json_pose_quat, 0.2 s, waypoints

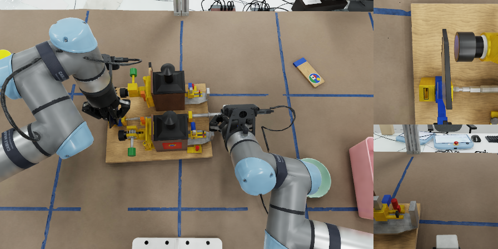R 486 -152 91, 76 5 -64, 5 -100 -1, 24. L 450 196 118, -20 -1 -98, 6 -100 0, 13. Camera 187 -18 796, 35 -1 -94, 0 -100 1
{"right": {"position": [0.486, -0.152, 0.091], "rotation": [0.017, -0.906, -0.020, -0.422], "gripper": 0.024}, "left": {"position": [0.450, 0.196, 0.118], "rotation": [0.005, 0.995, 0.028, -0.099], "gripper": 0.013}}

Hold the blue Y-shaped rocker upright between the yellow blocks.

{"right": {"position": [0.485, -0.145, 0.091], "rotation": [0.016, -0.906, -0.020, -0.422], "gripper": 0.000}, "left": {"position": [0.449, 0.196, 0.107], "gripper": 0.000}}
